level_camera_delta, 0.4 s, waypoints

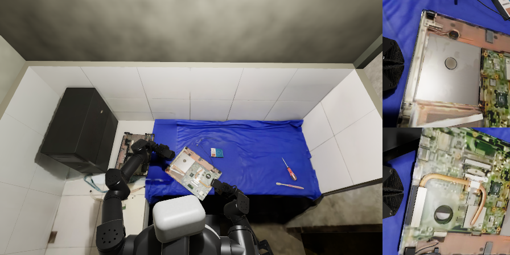R 164 1324 241, -30 90 31, 47 -15 87, 0. L -133 1323 463, 48 88 4, -44 28 -86, 0. Camera 1343, 0 88 47, 100 0 0

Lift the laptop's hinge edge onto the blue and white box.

R488504507501499501500 L512505493500501499500
